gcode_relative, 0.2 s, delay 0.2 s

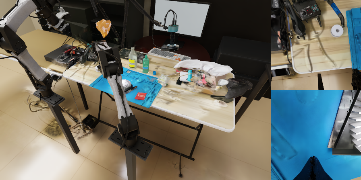R 309 73 51, 12 -3 -99, -31 -95 -1, 2. L 276 350 317, 49 0 -87, -2 -100 -1, 94. Camera -328 -538 702, 64 39 -66, 52 -85 0

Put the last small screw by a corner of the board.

T1 G91 G1 X-1.3 Y-1.1 Z-8.1 A-1.0 B0.6 C0.0 S0.0
